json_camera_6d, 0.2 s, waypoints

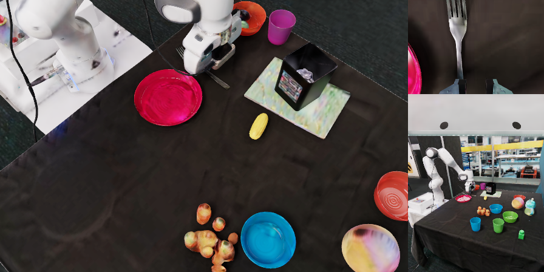R 28 -215 943, 2 45 89, 66 -68 33, 27. Camera 775, 0 -46 -89
{"arm": {"position": [0.028, -0.215, 0.943], "rotation": [-0.753, -0.581, 0.309, 0.658, -0.677, 0.329], "gripper": 0.027}}

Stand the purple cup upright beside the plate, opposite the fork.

{"arm": {"position": [0.065, -0.244, 0.922], "rotation": [-0.743, -0.595, 0.307, 0.669, -0.658, 0.345], "gripper": 0.028}}
